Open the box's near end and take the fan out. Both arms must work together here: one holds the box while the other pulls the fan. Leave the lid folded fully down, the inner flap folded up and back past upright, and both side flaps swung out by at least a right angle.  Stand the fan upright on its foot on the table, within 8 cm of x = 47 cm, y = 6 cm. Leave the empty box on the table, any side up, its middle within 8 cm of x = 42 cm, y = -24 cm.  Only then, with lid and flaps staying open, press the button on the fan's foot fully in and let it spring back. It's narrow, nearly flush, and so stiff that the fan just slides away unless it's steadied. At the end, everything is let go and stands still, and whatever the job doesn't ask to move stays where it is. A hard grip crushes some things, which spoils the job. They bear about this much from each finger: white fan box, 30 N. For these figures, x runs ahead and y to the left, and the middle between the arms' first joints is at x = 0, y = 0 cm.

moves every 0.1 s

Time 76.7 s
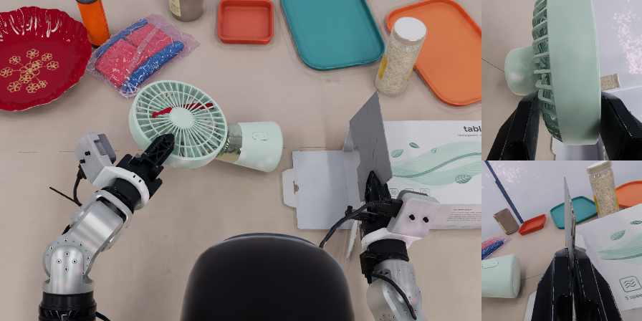C558 R545668355498502600594535501002e546678264 L471667366537531588552415508041e446671286

L497499501
hold
hold
hold
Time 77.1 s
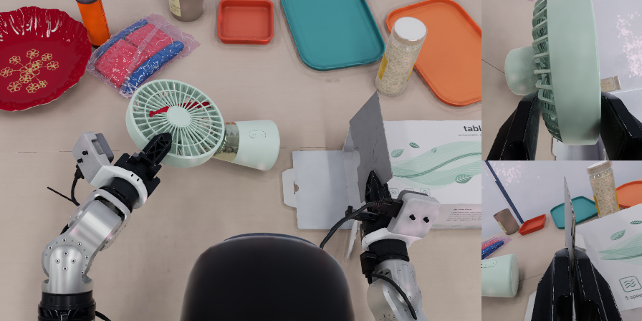C558 R545668355498502600594535501002e546678264 L470666366536531588552415509041e446671286

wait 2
R499500500500499500538 L503495501500502504490
R499500500500499500538 L505490501499504508490
R500498500501500500526 L509487502499509513490
R500498500501500500506 L513487501499514515490
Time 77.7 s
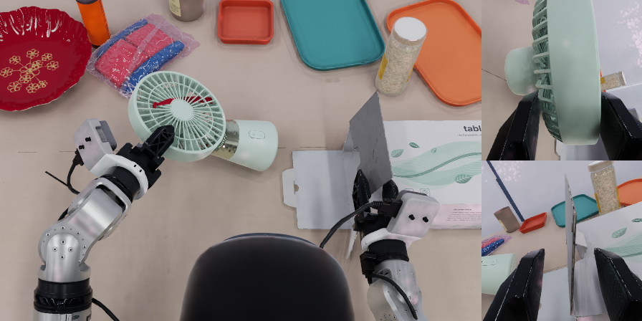C558 R545669355497503600594535502039e546678263 L472662367537534586561421504041e445668291

R502498485 L516489501499517515490e496484523
R503499470 L516492501498517515490e500484524
R501495473 L511498500497512510490
R500491473503500500500 L509499499497511511490
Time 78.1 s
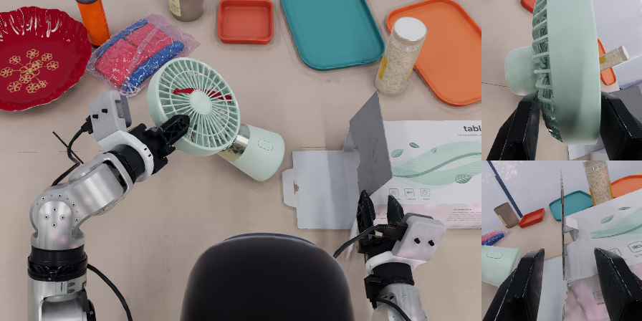C558 R546670346498504600594534501039e546677255 L476657368546540580573432492041e444662299

R500493468 L510497500497513513490
R500495473 L509498500498511511490
R482492491501493496493 L508499500499510510490e504489513
R467494502499488491493 L508499500500511511490e506488514
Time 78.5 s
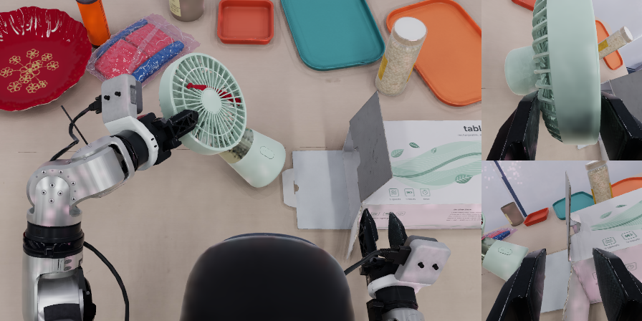C558 R543668340494503600594533505035e546675249 L480655369550545574579442481041e444656304

R468499503497489491486 L506499500500510511490
R467502502496489490486 L502500501501510512490
R463502503495487489486 L502500502502511514490
R468502502495489490487 L501501502502509512490
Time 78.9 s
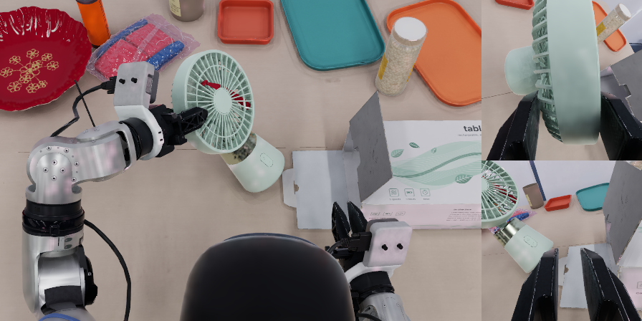C558 R531667342479508598596522518014e549676255 L482653369554549568583454467041e444651308

R469509504495489490489 L501501502502508512490
R467514507495488490492e507501525 L501500502503509513490
R470515508496489491495 L501500502502508512490
R474523509496490492500 L500500502502507510490
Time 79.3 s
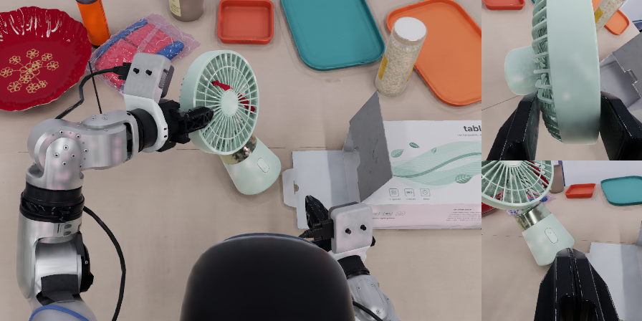C558 R521669345468514594594513530000e552676263 L484652370556553564583465457041e444646310

R475529512496490493500 L499500503502507510490e490480500
R475532515497490491500 L499499503503508511490e489478500
R482523510498493494500 L498501504502505508490
R482524510499493494500 L501501503503505507490
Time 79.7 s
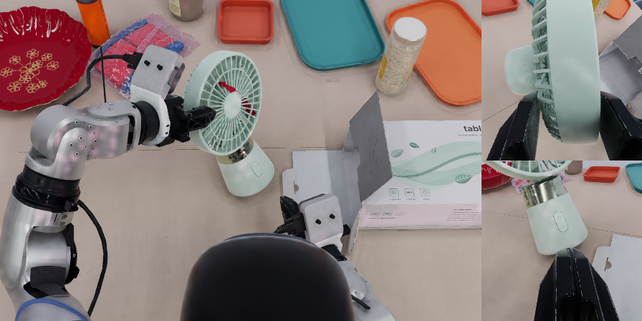C558 R512679350458521588591507541000e551677270 L485651370556557560581477446041e441639311

R479525513499491493500 L500501503505505509490
R477527516499490492500 L499500504506506510490
R484520510499493494500 L498500503504504508490
R487514511499497497500 L496501504506505510490
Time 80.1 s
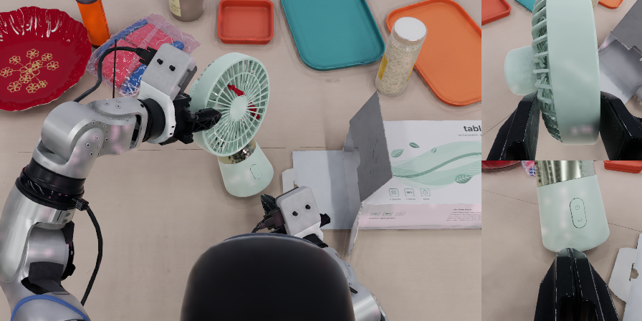C558 R506687355451526583587502550000e549676276 L487651370558558558576487437041e441637311

R488508514 L495501505509506512490
R491505512 L494501505508504511490
R493505511 L494502505508503511490
R492502511 L495503505507504511490
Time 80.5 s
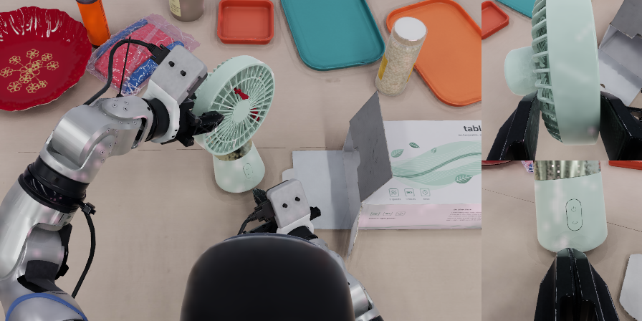C558 R503689358451527583586502550000e547676280 L488651370557558558571499430041e440635311

R492500512 L494503505508504511490
R495500508 L492503505505501508490
R496500507 L492504504505499507490
R495499507 L492504504505498506490
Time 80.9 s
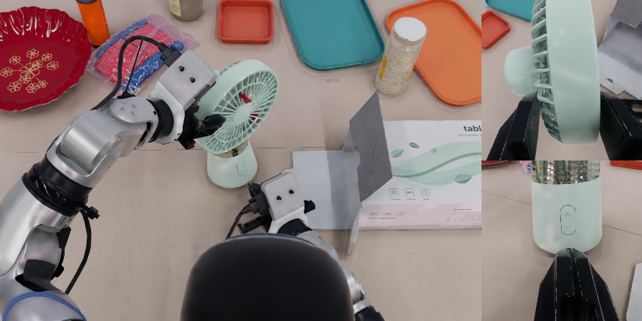C558 R501690362451527583586502550000e545676283 L489651370556559558565512425041e440634311

R494499508 L492505504506498507490
R494499508 L491506505507497507490
R494499508 L491506505507497508490
R496499506 L491505505505497506490
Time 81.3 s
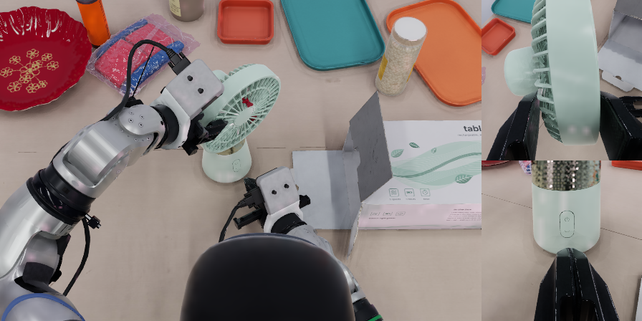C558 R500690364451527583587502550000e543675285 L490652370554558561563521425041e439635310

R497498503 L490504505502496504490
R498497502 L489503505501496502490
R498496502 L489502505500495502490
R498496502 L489502504500496501490
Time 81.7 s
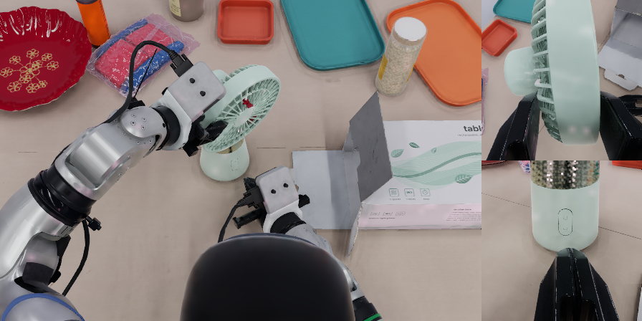C558 R500691364451527583587502550000e543675286 L490653370553557563562525425041e439635310

R498496501 L490502504500496501490
R498497501 L491502504500496501490
R499498501 L493502503500497501490
L495502502
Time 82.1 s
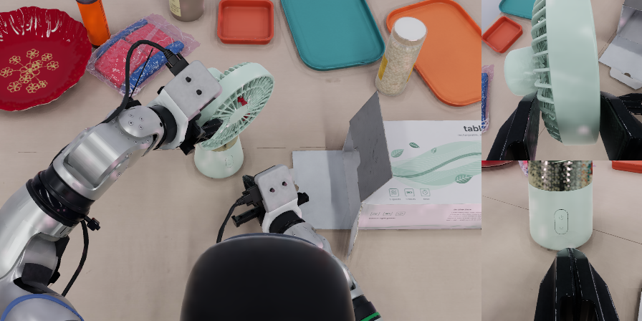C558 R499690365451526583586501550000e543675286 L488653371551557564563526427041e439635310

L498501500
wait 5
L500502500
L500504500
L501504500499500500532
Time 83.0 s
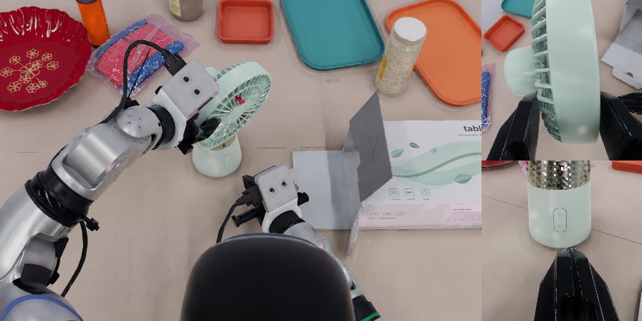C558 R499690365451526583586501550000e543675286 L487653371550558565564526428043e438635310

L501503499499500500532
L502502499500501500526
L507496500502502498507
L507494500502503498500
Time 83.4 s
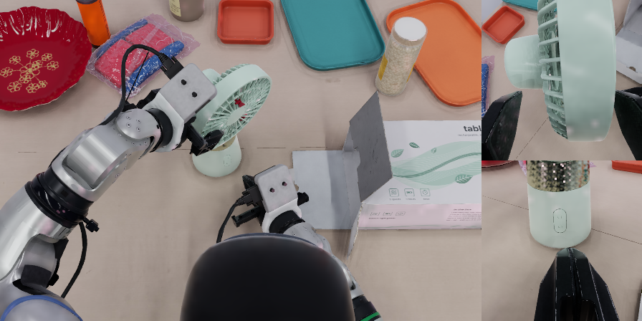C558 R499690365451526583586501550000e543675286 L486655371548559565565525429071e438636309

L506495500502502499500
L505496500
L503497500
L502497500
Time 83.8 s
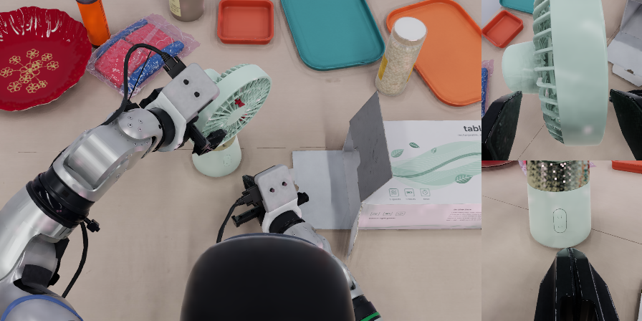C558 R499690365451526583586501550000e543675286 L487655371549559564564525428071e439636310

L501498500
hold
hold
hold
R498500502 L500499500500500500460
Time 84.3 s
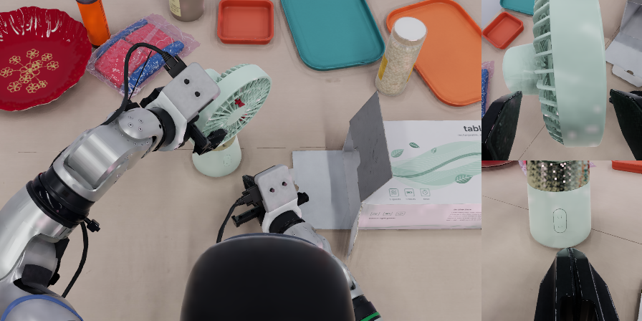C558 R499690365451526583586501550000e543675286 L487654371549558565564526428064e439636310

R495500504500499500500 L501500500500500500460
R494501505 L501501500500500500460
R494502505 L500501499499500500460
R494502505 L500501499499500500460
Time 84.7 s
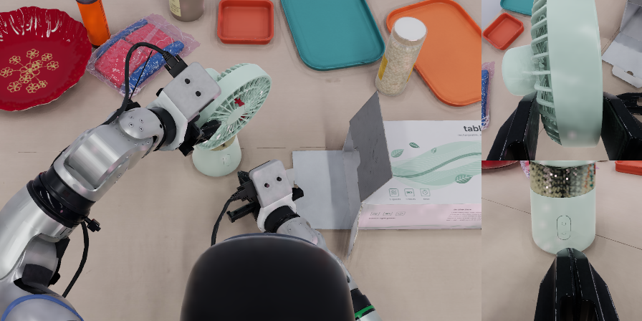C558 R497690367450526583586501551000e541674288 L487654371549558565564526428041e439636310

R495501505500499500500 L500501499499500500460
R495502505 L500502499
R495502505 L500503499
R493502507 L500505499
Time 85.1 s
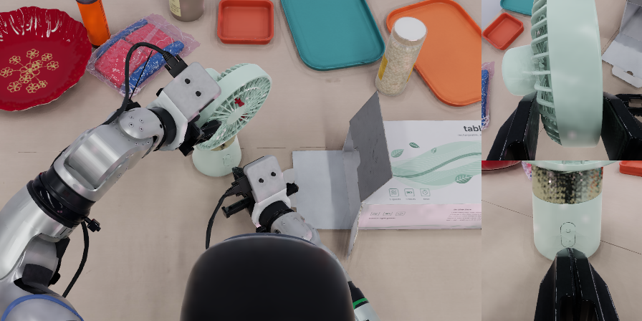C558 R495690369449526582585501552000e539673290 L487654371549558565564526428041e439636310

R494502508 L499506499
R496502507 L500506499
R498502506 L499506499
R498501507 L499506499
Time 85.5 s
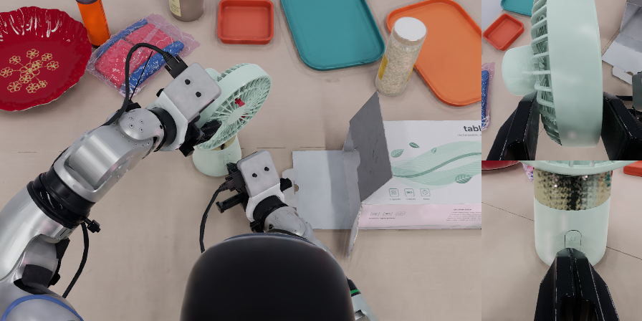C558 R493690371449526582585501552000e537672293 L487654371550558565564526428041e439636310

R498500506 L499505499
R499501506 L499506499
R498501506 L499506499
R498500506 L499505499
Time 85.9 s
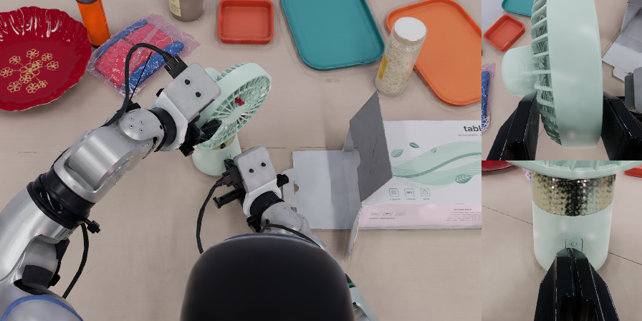C558 R492691373449526582585501552000e536671295 L487654371549557566565526429041e439636310

R500500503 L499505498
L500505497
L500504498
L500504498
L500504498
L500503498
L500503498
L500503498
L500503499
L500503499
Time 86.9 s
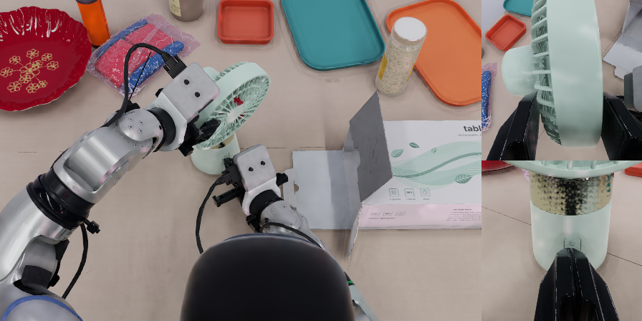C558 R491691373449526582585501552000e535670295 L487654371549557566565527429041e438636309

L500502499
L500502499
L500502499
L501502499
L500502499
L500502499
R498500502 L501503499
R497500504 L501504499
R498500504 L500504499
R498501502 L501504499
L502504498
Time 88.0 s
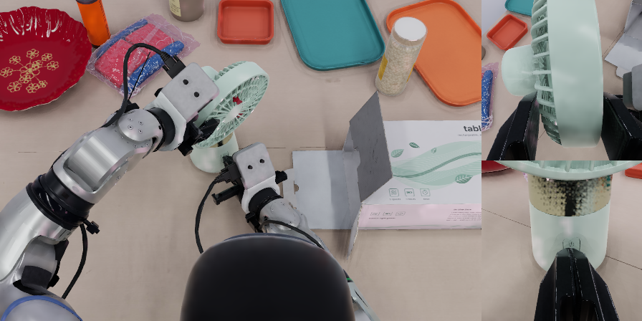C558 R491690374449526582585501552000e535670296 L487654372549556567565527429041e438636309

L502504498
L502503498
L502503498
L502504498
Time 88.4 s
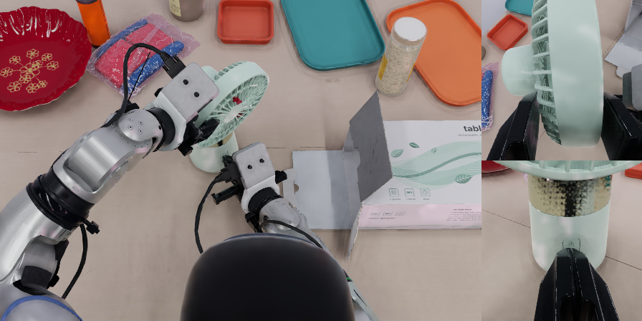C558 R491690374449526582585501552000e535670296 L487654372549556567565527429041e438636309

L502504498
L502503498
L502503498
L502504498
L502503498
L502503498
L503506497
L503509497
L503510497
R498501501 L503509497
